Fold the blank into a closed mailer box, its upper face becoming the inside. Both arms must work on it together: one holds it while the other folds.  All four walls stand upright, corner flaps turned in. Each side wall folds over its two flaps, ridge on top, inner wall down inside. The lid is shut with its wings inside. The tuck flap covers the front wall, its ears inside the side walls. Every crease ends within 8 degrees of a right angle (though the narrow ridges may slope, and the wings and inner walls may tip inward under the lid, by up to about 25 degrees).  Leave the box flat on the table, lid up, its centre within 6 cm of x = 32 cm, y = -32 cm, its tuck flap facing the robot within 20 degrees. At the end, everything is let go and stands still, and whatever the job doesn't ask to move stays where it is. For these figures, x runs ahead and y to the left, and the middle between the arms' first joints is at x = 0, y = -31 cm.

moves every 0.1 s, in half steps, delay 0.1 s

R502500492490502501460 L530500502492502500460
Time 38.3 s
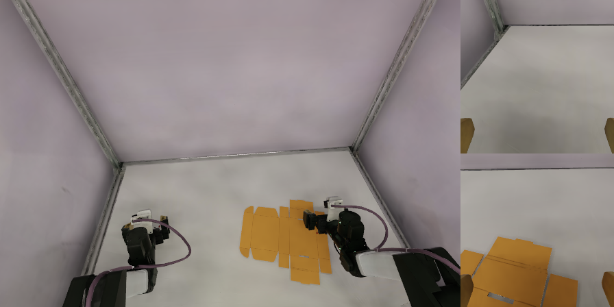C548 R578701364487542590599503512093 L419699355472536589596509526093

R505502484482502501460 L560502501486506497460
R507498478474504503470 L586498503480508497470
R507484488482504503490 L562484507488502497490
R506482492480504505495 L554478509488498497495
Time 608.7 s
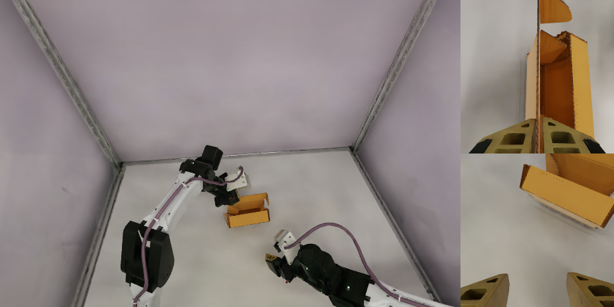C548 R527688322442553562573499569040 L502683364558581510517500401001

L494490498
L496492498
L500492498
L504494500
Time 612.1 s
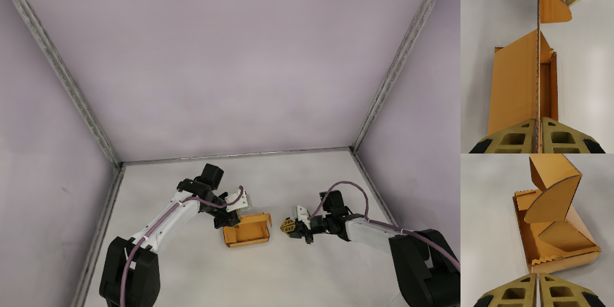C548 R538697344410542509508495600000 L503686346560580504515493401001

R503522476481474513500 L504474502512498501500
R503522478479478513500 L504474502512498501500
R503520478479480513500 L504476500512498501500
R505520478477482513500 L504476500512498501500
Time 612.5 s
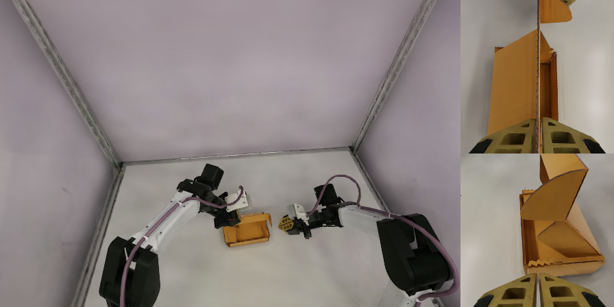C548 R537699346409541499495492600000 L503686346560580504515493401001

R507516474477486511500 L504478500512498501500
R508512470475492511500 L504480500512498501500
R508510466473496511500 L504478500512498501500
R508510470473498511500 L504476500512498501500
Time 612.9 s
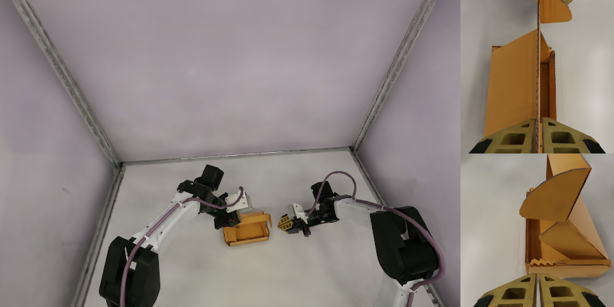C548 R536700346409541493489491599000 L503687346560580504515494401001

R507508474475500511500 L504472500512498501500
R507508476475500511500 L504470500512498501500
R505508478477500509500 L504470500512498501500
R503504480482500507500 L504470500510498501500
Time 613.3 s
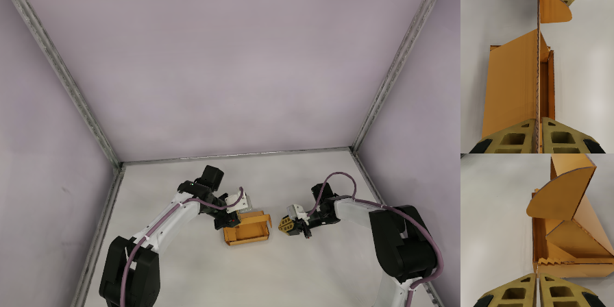C548 R537700345408539491488494599000 L503687346560580504515494401001

R501500486488500505500 L504472500510498501500
R500498492492500502500 L504480502506498500500
R502502494 L502492504
R502504496
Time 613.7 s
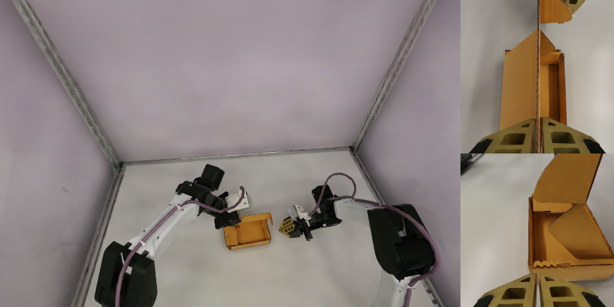C548 R537700343407535489488501599000 L504684346560580508516498401001

hold
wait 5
R490506503
R480512505
R472516508
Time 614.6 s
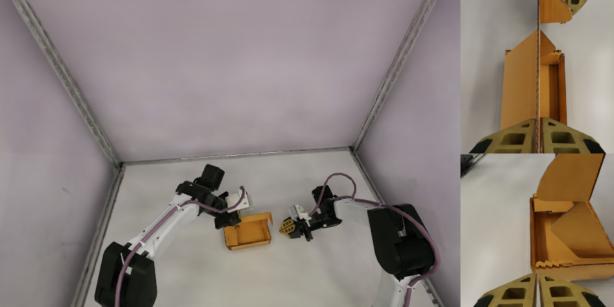C548 R537701343407535488488502599000 L504684346560580508516498401001

R466520508
R460520508
R460520508
R469514510506500498500
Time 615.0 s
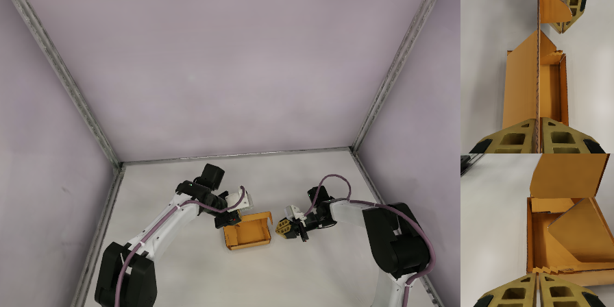C548 R534703343407534487488505599000 L503683347560580509516499401001

R475518511506502498500
R479520509506502498500
R478524505506500498500
R480520505506500496500
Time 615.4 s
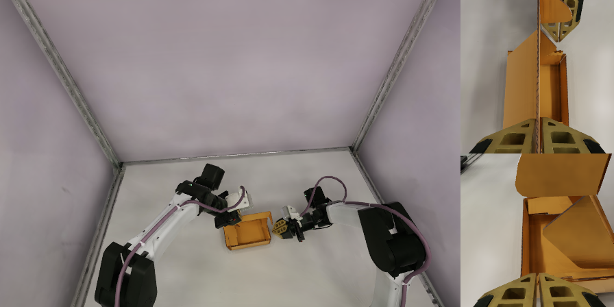C548 R531705344407534488489505599000 L503683347560580509516499401001

R484518505508500496500
R488518505508500496500
R490522503506500496500
R490524501506500496500
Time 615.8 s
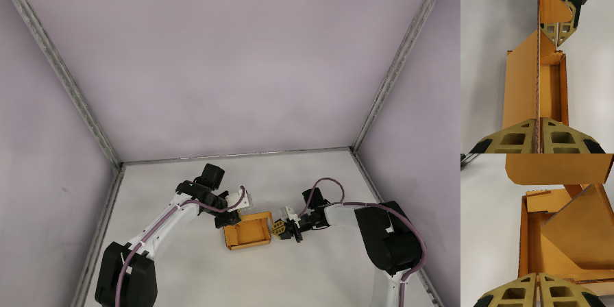C548 R530707344407534488489505599000 L504683347560580509516499401001

R490518501506500496500
R490512501506500496500
R490508503508500496500
R490508503506500496500
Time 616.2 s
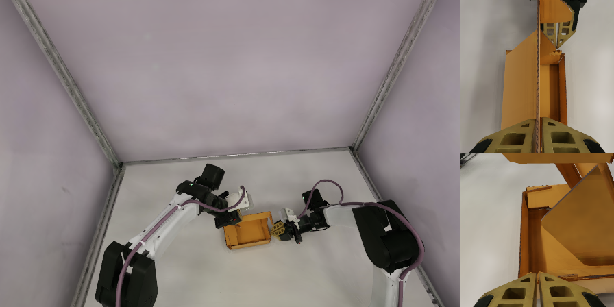C548 R530708344407534488489505599000 L504683347560580509516499401001

R490508501506500496500
R490508501506500496500
R490508501
R494504504
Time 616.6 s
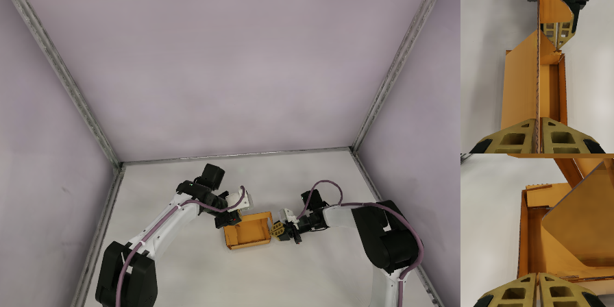C548 R530709344407535488489504599000 L504683347560580509516499401001

R498502504
hold
hold
hold
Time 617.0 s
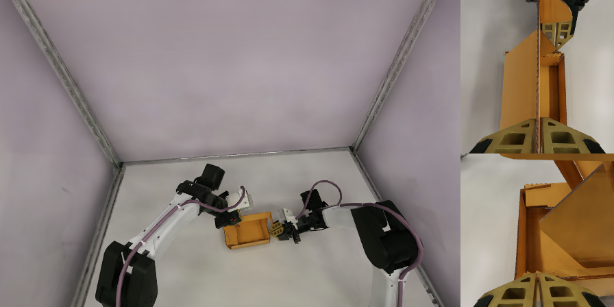C548 R529709345407535489489502599000 L504684347560580509516499401001

L500496506
L497492512
L497486520
L499484524
L498482530
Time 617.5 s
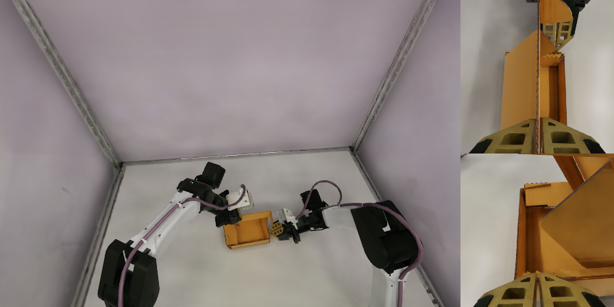C548 R529709345407535489489502599000 L504683348559580508516497401001

L496482532
L497488524
L499492520
L499494516
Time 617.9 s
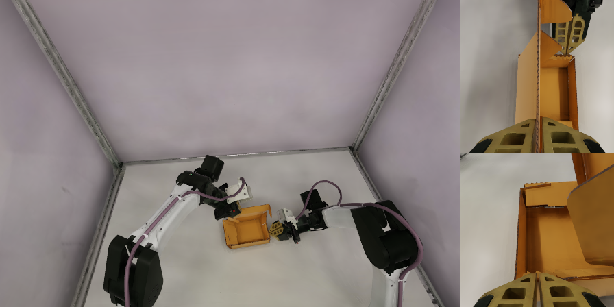C548 R529709345407535489489502599000 L503680352559580509517499401001

L499494518
L499496514
L499498512
L499498514
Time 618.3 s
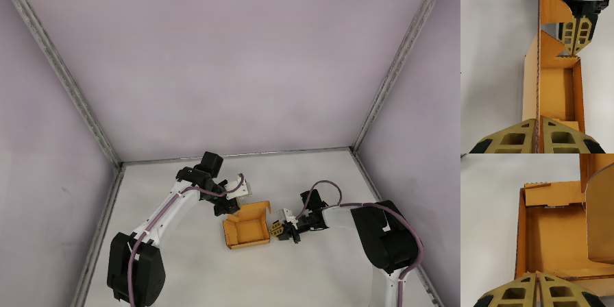C548 R529709345407535489489502599000 L503679355559580509517499401001

L499496516
L501498512
L502500504
hold
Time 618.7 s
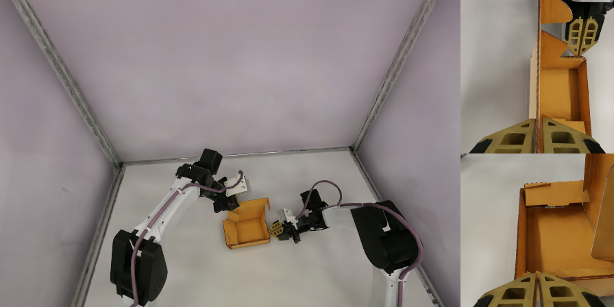C548 R529709345407535489489502599000 L502679357559580510517499401001

hold
hold
hold
hold
L502502498
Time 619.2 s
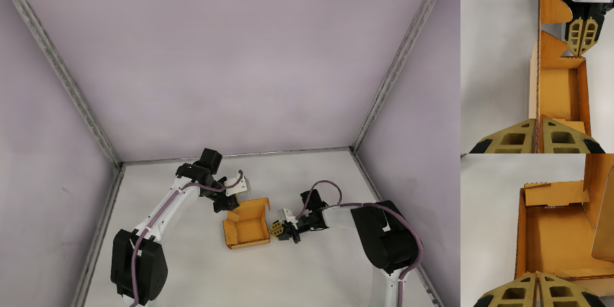C548 R529709345407535489489502599000 L502679357559580509517499401001

hold
hold
hold
hold
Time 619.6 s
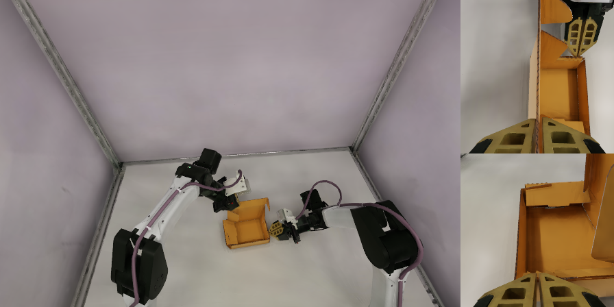C548 R529709345407535489489502599000 L502679357560580508516498401001

hold
L499500510
L497498520
L496498532
L496500536
